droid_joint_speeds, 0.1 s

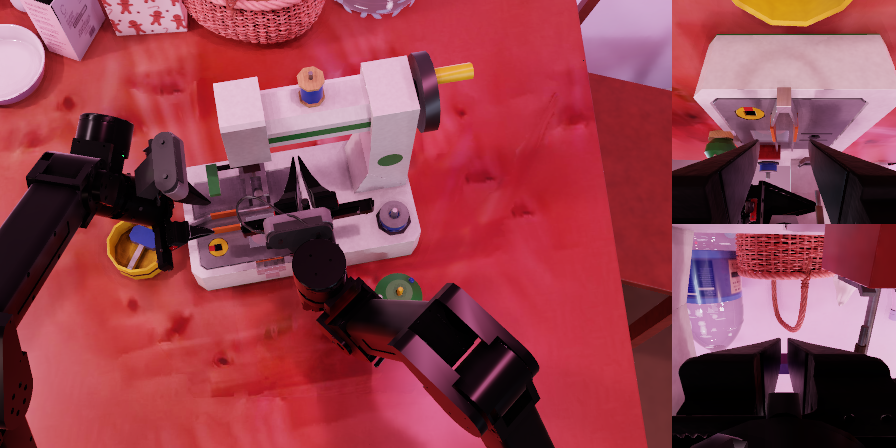R joints 43 124 58 66 35 -1, 449 -6 138, 99 17 -1, -17 99 -2, 5. L joints -12 114 84 -45 38 65, 396 122 97, 9 -64 -76, 99 15 0, 42. Camera -13 -43 1106, 36 -1 -93, -3 -100 0

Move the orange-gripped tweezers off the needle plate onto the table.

[-0.06, -0.59, -0.67, -0.16, -0.75, 0.05, 0.73, -0.09, 0.09, -0.09, 0.26, -0.03, -0.10, 0.52]
